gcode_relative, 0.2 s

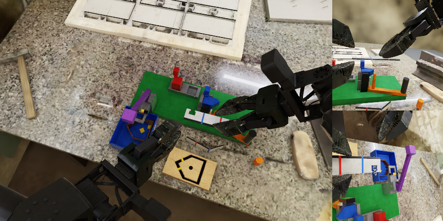R 447 -13 202, -14 71 -69, 97 -3 -22, 36. L 390 77 221, 85 -44 -29, -34 -4 -94, 27. Camera 168 42 796, 41 12 -90, 27 -96 0

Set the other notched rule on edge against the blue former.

T1 G91 G1 X-1.8 Y1.4 Z-0.8 A0.0 B0.2 C0.2 S0.0
T2 G91 G1 X-1.1 Y-10.9 Z-8.7 A1.6 B-4.8 C0.3 S28.0
